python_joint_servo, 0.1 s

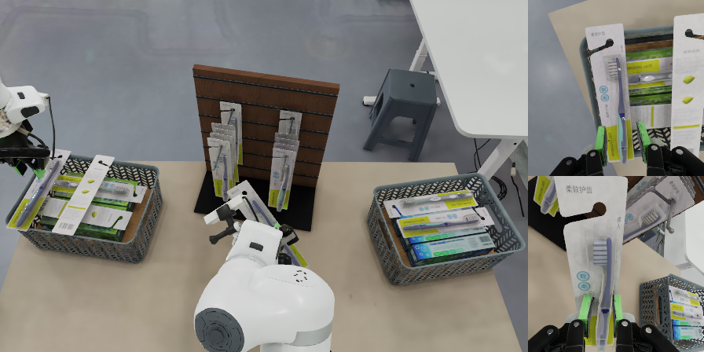R joints 33 2 14 -117 -59 126 57, 531 -44 226, 75 -23 -62, 20 -82 54, 21. L joints 15 30 -13 -65 8 96 14, 704 497 203, 0 1 -100, -17 -99 -1, 35. Camera 146 5 956, 59 -4 -81, -2 -100 3
right.servo_j([0.578, 0.029, 0.246, -2.043, -1.035, 2.199, 1.001])
right.gripper.move(0.021)
left.servo_j([0.258, 0.532, -0.225, -1.142, 0.148, 1.668, 0.242])
left.gripper.move(0.035)

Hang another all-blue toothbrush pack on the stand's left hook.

right.servo_j([0.631, 0.157, 0.266, -1.937, -1.255, 2.179, 1.456])
right.gripper.move(0.000)
